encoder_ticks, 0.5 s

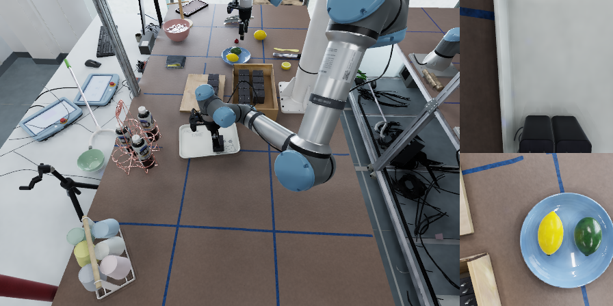R joints 38 -82 132 -102 115 75, 345 -319 202, 1 1 -100, -26 -97 -1, 87. L joints -47 -107 -97 -98 -127 -59, 465 381 59, -12 -1 -99, 13 -99 -1, 81. Camera 373 1117 1008, 2 -57 -82, -100 -4 0
2485,1115,3548,890,3351,2896,87,1511,828,947,934,604,1375,81

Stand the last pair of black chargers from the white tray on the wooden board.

2485,1115,3548,890,3351,2896,88,1522,826,971,906,609,1366,81
